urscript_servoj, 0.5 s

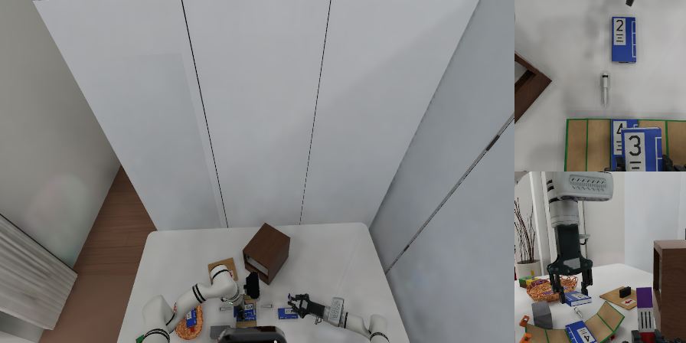R joints 11 101 -104 -25 -43 -85 41, 305 -156 115, 42 88 -21, 90 -43 0, 15. L joints -54 -110 118 84 128 94 206, 287 44 103, -2 -15 -99, -100 -4 2, 42. Camera -48 -35 1271, 69 -1 -72, -4 -100 -3
servoj([0.1990, 1.7600, -1.8189, -0.4378, -0.7551, -1.4847, 0.7155]) # right
rq_move(192) # right
servoj([-0.9349, -1.9165, 2.0587, 1.4721, 2.2309, 1.6361, 3.6011]) # left
rq_move(78) # left

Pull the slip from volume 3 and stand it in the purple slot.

rq_move(255) # right
servoj([-1.0807, -2.0368, 2.1729, 1.2191, 2.3008, 1.5786, 3.6132]) # left
rq_move(131) # left
